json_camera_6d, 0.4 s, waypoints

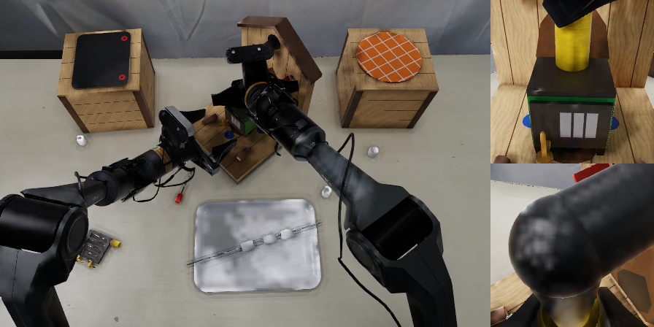R 7 -157 832, -15 -33 93, 98 -19 9, 28. L -63 -72 856, 71 -46 53, 68 66 -33, 91. Camera 852, -1 -45 -89
{"right": {"position": [0.007, -0.157, 0.832], "rotation": [-0.146, -0.924, -0.354, 0.978, -0.188, 0.088], "gripper": 0.028}, "left": {"position": [-0.063, -0.072, 0.856], "rotation": [0.200, -0.597, -0.777, 0.675, 0.659, -0.332], "gripper": 0.091}}

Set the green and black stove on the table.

{"right": {"position": [0.007, -0.160, 0.825], "rotation": [-0.146, -0.924, -0.354, 0.978, -0.188, 0.088], "gripper": 0.020}, "left": {"position": [-0.042, -0.088, 0.872], "rotation": [0.197, -0.596, -0.779, 0.678, 0.657, -0.330], "gripper": 0.091}}
